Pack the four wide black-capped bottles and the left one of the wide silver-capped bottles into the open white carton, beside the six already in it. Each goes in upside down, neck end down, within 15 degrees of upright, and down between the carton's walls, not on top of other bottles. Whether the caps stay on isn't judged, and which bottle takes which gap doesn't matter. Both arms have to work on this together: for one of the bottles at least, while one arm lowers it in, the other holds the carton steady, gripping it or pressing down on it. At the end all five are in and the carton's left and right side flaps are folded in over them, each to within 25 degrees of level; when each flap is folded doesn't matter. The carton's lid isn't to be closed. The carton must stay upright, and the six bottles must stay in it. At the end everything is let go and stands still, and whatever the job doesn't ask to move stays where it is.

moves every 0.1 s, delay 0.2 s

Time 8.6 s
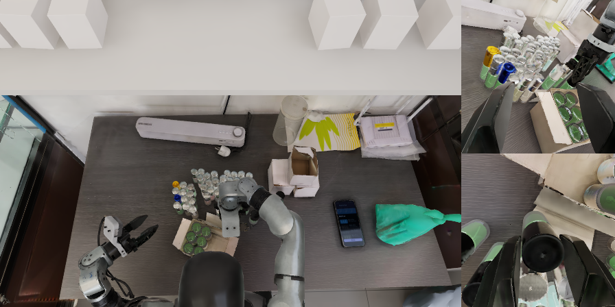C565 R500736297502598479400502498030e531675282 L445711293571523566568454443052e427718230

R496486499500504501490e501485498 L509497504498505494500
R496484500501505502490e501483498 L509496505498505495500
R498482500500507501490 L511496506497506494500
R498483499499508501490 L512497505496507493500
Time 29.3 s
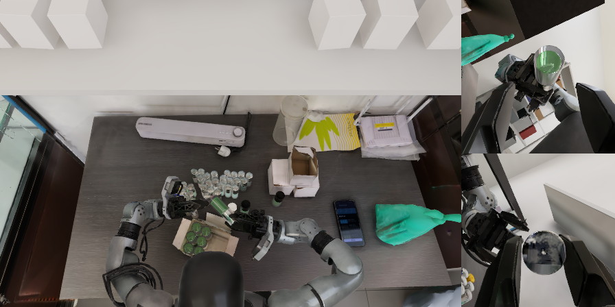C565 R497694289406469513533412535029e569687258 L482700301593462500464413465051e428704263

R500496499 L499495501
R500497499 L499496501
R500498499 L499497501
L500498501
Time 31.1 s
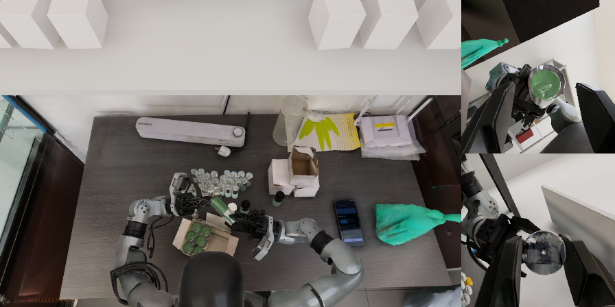C565 R497693289406467512535413536029e569687258 L489695302591460500462414465050e432707264

L506496499500501500494
L503499499e507506501
Le506506500
L500503500500500501460
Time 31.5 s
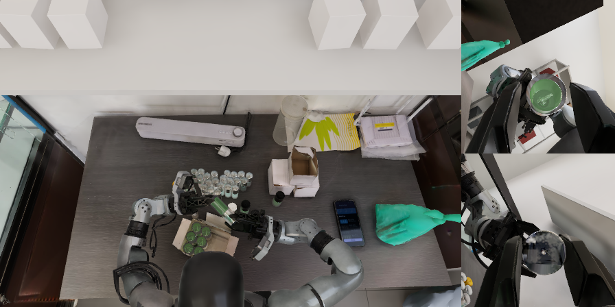C565 R497693289406467512535413536029e569687258 L491693302592460500463414464040e433708265

L499504500500499502460
R500501502 L499501500500500500471
L500501500500500500471
L500501500500500500471
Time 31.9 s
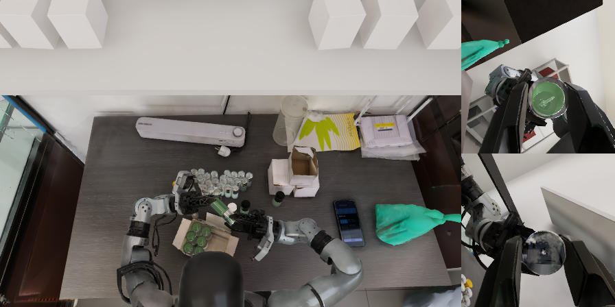C565 R497693289406467512535414536029e569687258 L492693302592461499463414464029e435709265

R501501501500501499514
R501501501500501499514
R501500501500501500511
hold
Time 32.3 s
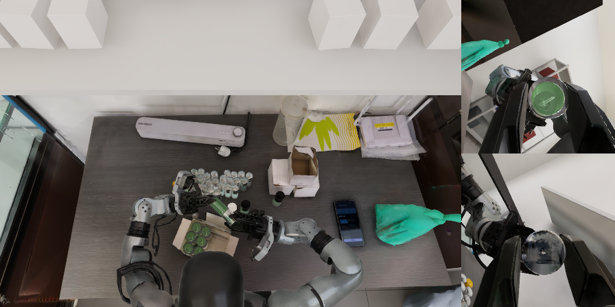C565 R497693289406467513535413536035e569687258 L492693302592461499463414464029e435709265

hold
R499501498
R499501498
R505503497499500498500 L499500500
R511504496498500498500 L498500501
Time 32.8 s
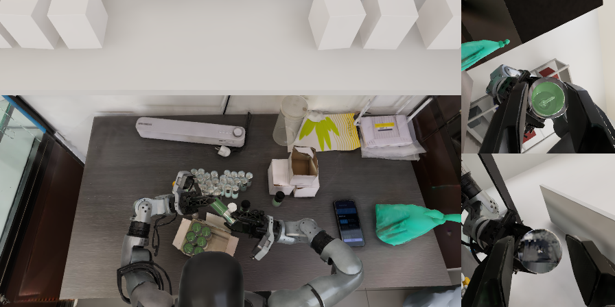C565 R497693289407467513536414535041e569687258 L492693302592461499463414464029e435709265

R514505494497500497500 L498500502
R515505494496500498500 L498500503
R515505495496501497500 L498500503
R514507497491501495500 L499503497507503504490
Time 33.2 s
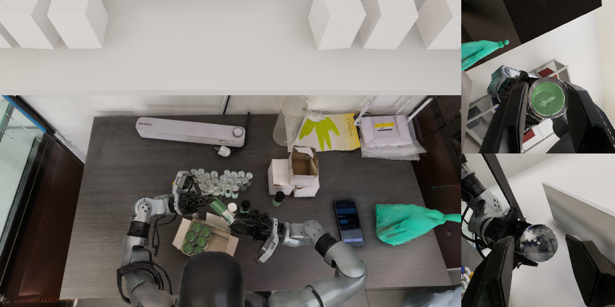C565 R501694288406470515534414537041e570685256 L491693303592460500463414464029e435709265

R513508501486503492500 L499505492514505507490
R512508504483504491500 L500508490519507510490
R510508506482504491500 L501509488520507510490
R509509507482504491500 L501509488520507510490
